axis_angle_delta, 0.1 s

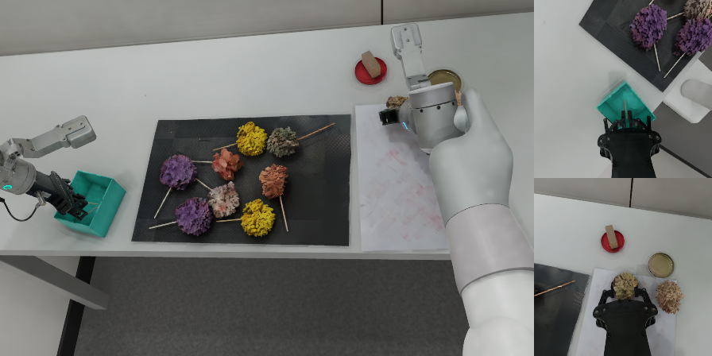R 699 -239 29, 58 15 -80, 26 -97 0, 40. L 495 352 56, 13 -16 -98, -76 -65 0, 6. Camera 155 -205 853, 43 22 -88, 10 -98 -19

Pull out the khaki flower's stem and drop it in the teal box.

right position: -0.1 -0.1 0.3; rotation: -0.10 0.06 -0.99 0.5; gripper: 7.0
left position: 0.0 0.0 0.3; gripper: 2.8
